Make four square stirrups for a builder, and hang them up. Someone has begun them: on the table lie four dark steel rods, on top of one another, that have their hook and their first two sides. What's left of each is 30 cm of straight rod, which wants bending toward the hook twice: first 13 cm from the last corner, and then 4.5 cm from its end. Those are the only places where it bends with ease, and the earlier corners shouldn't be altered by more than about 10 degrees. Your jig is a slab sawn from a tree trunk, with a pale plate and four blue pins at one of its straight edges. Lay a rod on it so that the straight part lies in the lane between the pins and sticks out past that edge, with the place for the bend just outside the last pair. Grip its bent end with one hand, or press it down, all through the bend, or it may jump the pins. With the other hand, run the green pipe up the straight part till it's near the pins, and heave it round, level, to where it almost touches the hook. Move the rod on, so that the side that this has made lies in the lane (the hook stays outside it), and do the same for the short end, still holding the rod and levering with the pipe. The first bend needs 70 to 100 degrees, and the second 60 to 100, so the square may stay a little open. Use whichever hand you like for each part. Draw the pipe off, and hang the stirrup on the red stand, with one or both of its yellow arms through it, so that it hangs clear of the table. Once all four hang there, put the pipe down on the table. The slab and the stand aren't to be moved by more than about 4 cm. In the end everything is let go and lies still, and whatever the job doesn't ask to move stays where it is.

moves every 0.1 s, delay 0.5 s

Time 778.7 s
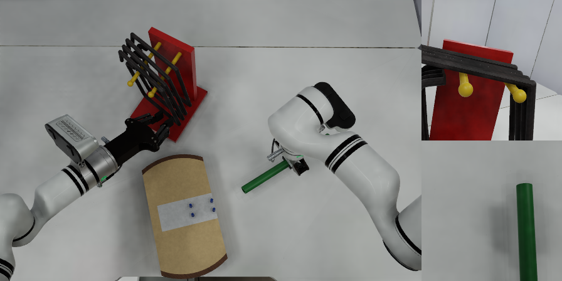C570 R545709313514599509553500415018e563616264 L478682330568529568573478436022e417636224

R500513499500500499490 L480491481
R499507500 L488496489
R498505500 L491496492
R499506500 L492492491
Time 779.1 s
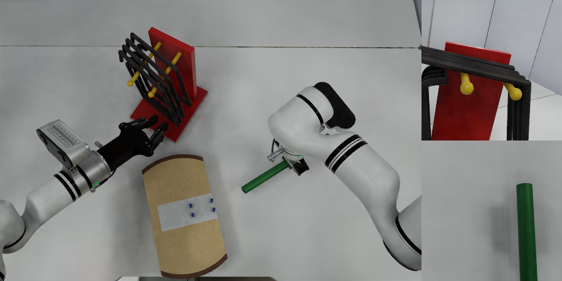C570 R545709313514599509552500415018e563616264 L475680326568529567573478435022e414635221

R499506499 L491493491
R499505500 L492495492
R499504500 L494495494
R499503500 L496496496
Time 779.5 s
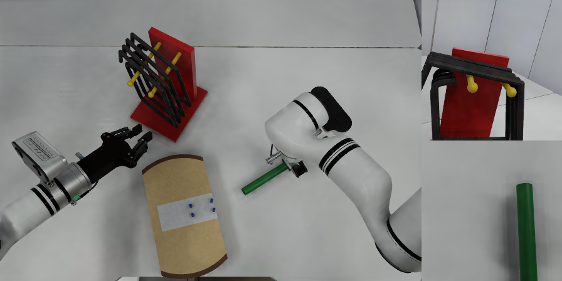C570 R546713313515598509552500415018e561617263 L468677320568529567573478436022e409633214

R499503500 L497496496
R500503500 L497496496
R499502499 L497497497
R500502499500501499490 L497497497
